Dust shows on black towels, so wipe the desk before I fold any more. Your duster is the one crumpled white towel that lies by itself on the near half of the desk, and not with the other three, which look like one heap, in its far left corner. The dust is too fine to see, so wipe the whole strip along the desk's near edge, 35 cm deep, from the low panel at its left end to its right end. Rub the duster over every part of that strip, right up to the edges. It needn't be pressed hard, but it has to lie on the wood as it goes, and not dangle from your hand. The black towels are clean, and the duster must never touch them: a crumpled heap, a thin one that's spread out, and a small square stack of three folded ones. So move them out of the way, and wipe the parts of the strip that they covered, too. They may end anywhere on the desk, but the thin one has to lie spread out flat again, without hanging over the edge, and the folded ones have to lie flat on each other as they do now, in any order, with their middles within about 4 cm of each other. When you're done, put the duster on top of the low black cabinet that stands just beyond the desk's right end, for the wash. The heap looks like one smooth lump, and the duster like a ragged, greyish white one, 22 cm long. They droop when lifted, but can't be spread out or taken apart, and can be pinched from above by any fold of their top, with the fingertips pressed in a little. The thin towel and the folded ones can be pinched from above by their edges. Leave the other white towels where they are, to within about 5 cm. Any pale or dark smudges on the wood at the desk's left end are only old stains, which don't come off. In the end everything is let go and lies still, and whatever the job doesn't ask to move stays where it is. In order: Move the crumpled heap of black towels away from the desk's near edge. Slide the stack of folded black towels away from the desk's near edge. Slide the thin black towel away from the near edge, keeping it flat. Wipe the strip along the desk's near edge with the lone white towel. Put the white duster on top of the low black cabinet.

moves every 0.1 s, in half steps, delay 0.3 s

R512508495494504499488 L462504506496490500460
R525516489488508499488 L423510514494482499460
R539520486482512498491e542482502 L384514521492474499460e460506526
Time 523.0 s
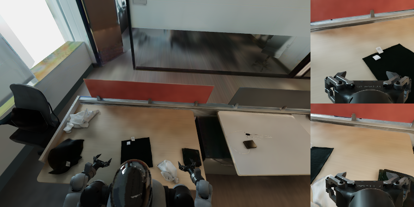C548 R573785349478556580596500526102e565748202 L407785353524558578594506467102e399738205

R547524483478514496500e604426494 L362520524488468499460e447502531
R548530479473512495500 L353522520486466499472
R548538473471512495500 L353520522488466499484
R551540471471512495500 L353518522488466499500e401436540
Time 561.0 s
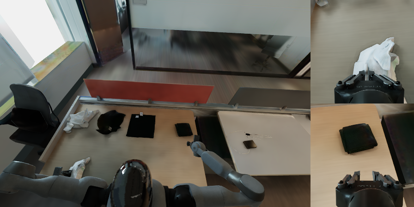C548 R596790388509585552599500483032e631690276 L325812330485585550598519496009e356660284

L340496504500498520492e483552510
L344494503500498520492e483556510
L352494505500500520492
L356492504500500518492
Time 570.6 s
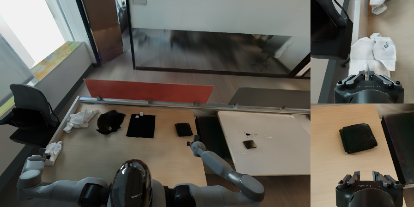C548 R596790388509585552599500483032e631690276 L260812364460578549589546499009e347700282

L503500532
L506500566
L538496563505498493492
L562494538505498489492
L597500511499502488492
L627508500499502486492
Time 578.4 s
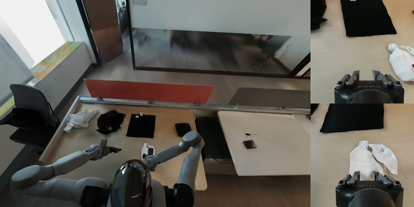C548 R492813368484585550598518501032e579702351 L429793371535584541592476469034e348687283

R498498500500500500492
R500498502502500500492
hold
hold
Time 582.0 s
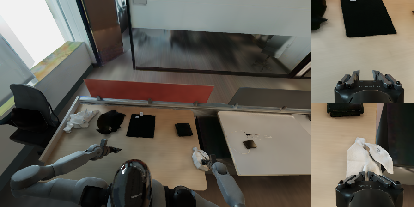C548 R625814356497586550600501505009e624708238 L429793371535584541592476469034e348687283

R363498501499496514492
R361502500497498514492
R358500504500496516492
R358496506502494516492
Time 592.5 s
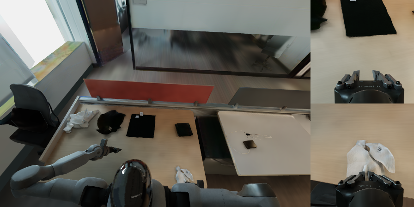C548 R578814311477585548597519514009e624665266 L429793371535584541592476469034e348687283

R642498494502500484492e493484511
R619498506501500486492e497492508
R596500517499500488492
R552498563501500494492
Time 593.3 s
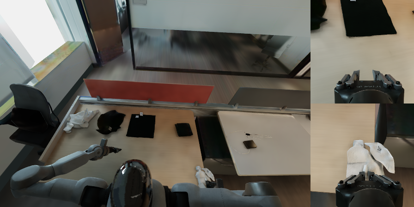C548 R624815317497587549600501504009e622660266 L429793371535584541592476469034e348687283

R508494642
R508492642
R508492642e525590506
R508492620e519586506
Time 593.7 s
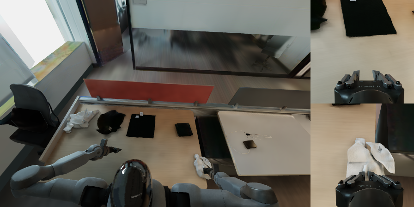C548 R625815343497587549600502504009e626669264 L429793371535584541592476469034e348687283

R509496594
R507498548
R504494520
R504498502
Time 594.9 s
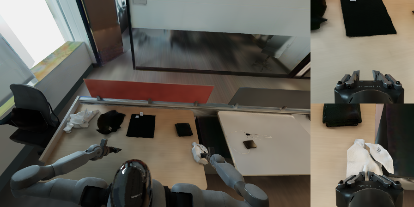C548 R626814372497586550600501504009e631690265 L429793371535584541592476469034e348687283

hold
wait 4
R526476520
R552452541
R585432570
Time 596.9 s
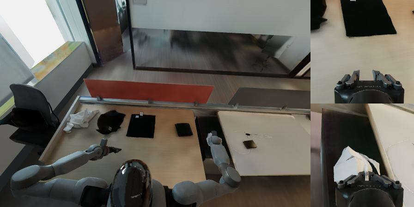C548 R677817410549576544587459474009e624723295 L429793371535584541592476469034e348687283

R498564496
R498538496
R498516496
R498504500
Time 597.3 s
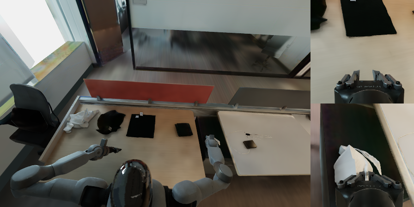C548 R678833409549576543587458474009e619731301 L429793371535584541592476469034e348687283

R498504500
R496504500
R496502500
hold
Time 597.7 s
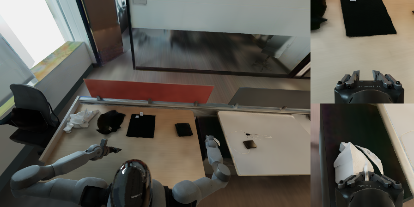C548 R678836409549576542587458474009e618733302 L429793371535584541592476469034e348687283

hold
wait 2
R500500500500500500532
R500500500500500500532
R500500500500500500526
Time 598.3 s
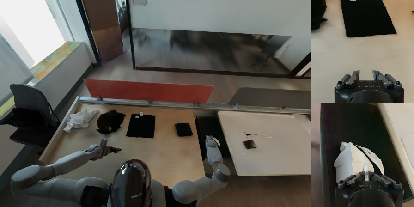C548 R678837409549576543587458474009e618733302 L429793371535584541592476469034e348687283

R500500500500500500509
hold
hold
hold
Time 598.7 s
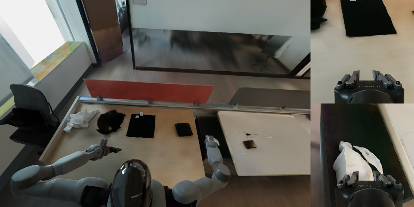C548 R678837409549576543587458474039e618732302 L429793371535584541592476469034e348687283

hold
R491468489
R482434476
R466398463
R449386455
R433386450
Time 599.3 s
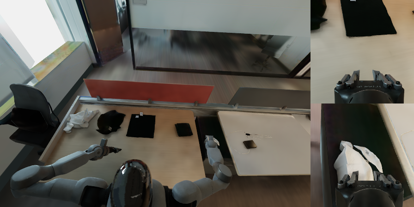C548 R676833407549576542587458474039e620730298 L429793371535584541592476469034e348687283

R426392447
R437414456
R453434468
R476466482
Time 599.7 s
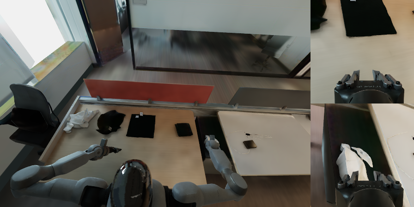C548 R667811396550576542587458473039e628717283 L429793371535584541592476469034e348687283

R494486497
R500498500
hold
hold
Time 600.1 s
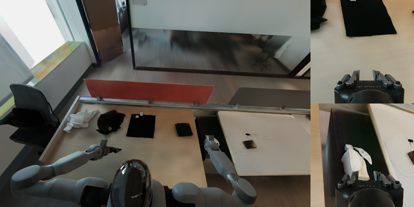C548 R659801391549576543587459474039e630709275 L429793371535584541592476469034e348687283

hold
hold
hold
hold
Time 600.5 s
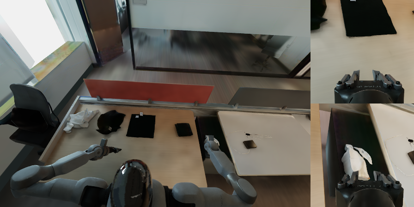C548 R659801391549576543587458475039e630709275 L429793371535584541592476469034e348687283

hold
hold
hold
hold
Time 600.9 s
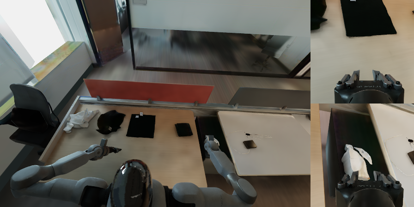C548 R659801391549576543587459474039e630709275 L429793371535584541592476469034e348687283

hold
hold
hold
hold
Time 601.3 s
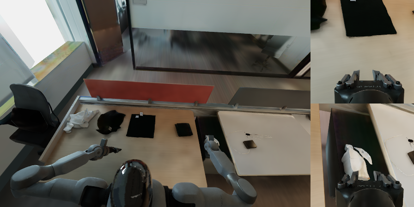C548 R659801391549576543587459474039e630709275 L429793371535584541592476469034e348687283

done
